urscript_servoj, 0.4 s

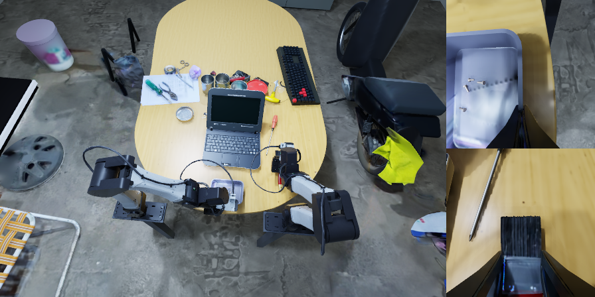R joints 12 68 14 7 10 8, 279 -279 29, 70 -2 -72, -1 -100 2, 39. L joints -85 89 42 -14 -9 10, 54 -30 38, 20 -46 -86, -98 -1 -22, 4. Camera -198 -31 987, 47 2 -88, 8 -100 2
servoj([0.2104, 1.1860, 0.2494, 0.1262, 0.1677, 0.1404]) # right
rq_move(155) # right
servoj([-1.4873, 1.5493, 0.7346, -0.2481, -0.1601, 0.1674]) # left
rq_move(246) # left

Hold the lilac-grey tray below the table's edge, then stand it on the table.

servoj([0.2010, 1.2936, 0.2132, 0.3133, 0.1428, 0.1380]) # right
rq_move(255) # right
servoj([-1.4535, 1.5622, 0.7109, -0.1893, -0.1248, 0.2073]) # left
rq_move(255) # left
